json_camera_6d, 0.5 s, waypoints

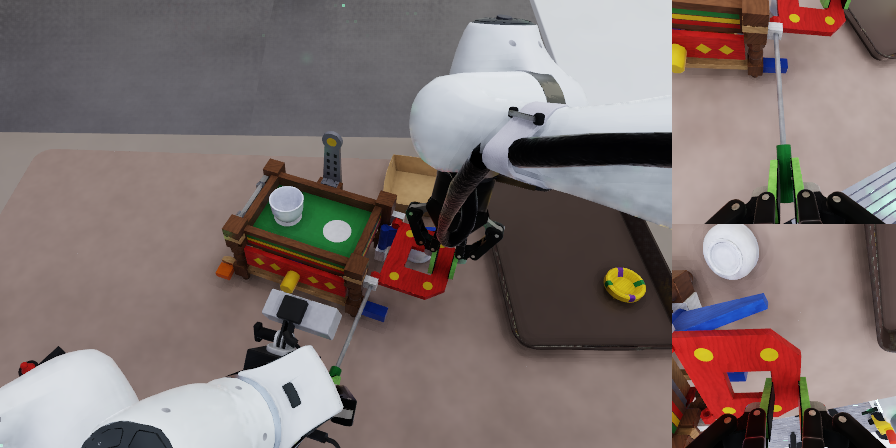R 157 61 754, -8 82 56, 93 26 -24, 25. L -12 200 636, 36 13 92, 91 16 -38, 14. Camera 743, 0 -63 -78
{"right": {"position": [0.157, 0.061, 0.754], "rotation": [0.347, -0.503, 0.792, 0.934, 0.260, -0.244], "gripper": 0.025}, "left": {"position": [-0.012, 0.200, 0.636], "rotation": [0.198, -0.978, 0.059, 0.911, 0.161, -0.381], "gripper": 0.014}}

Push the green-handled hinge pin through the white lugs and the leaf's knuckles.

{"right": {"position": [0.157, 0.061, 0.754], "rotation": [0.348, -0.503, 0.791, 0.934, 0.260, -0.245], "gripper": 0.000}, "left": {"position": [0.018, 0.142, 0.682], "rotation": [0.198, -0.979, 0.057, 0.910, 0.162, -0.382], "gripper": 0.000}}
